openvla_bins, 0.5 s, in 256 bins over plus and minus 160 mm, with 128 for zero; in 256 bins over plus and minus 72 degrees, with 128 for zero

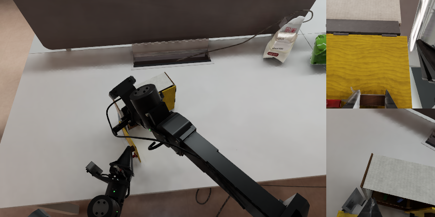R -105 -6 633, -54 -22 81, 75 -57 33, 0. L -108 136 651, 20 -85 49, -2 -51 -86, 26. Camera 748, 0 -51 -86

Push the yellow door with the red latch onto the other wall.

128 128 128 128 128 128 0 130 124 130 128 128 128 40
